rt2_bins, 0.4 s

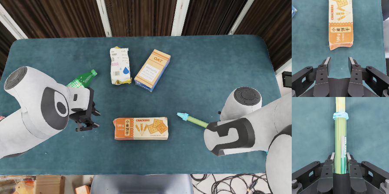R 348 -337 26, -6 -14 -99, -91 41 0, 21. L 362 183 151, 0 -34 -94, -100 -1 0, 36. Camera 128 -20 857, 42 2 -91, 1 -100 -2

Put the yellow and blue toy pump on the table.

0 128 128 128 128 128 128 255 128 128 128 128 128 128 148
